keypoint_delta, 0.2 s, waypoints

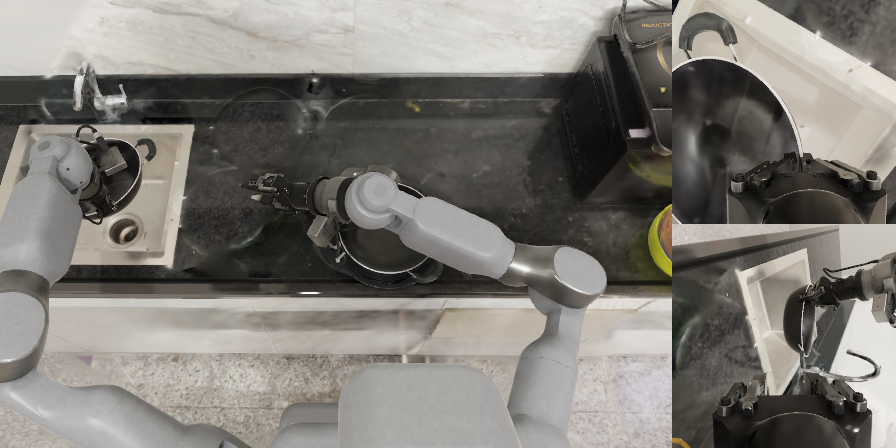R -193 939 517, -82 47 34, -44 -88 18, 39. L -525 1066 543, -11 97 20, 53 22 -82, 2. Camera 1555, -2 90 43, 100 2 0

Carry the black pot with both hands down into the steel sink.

R501501500501504499497496500 L482534523495500495497503486
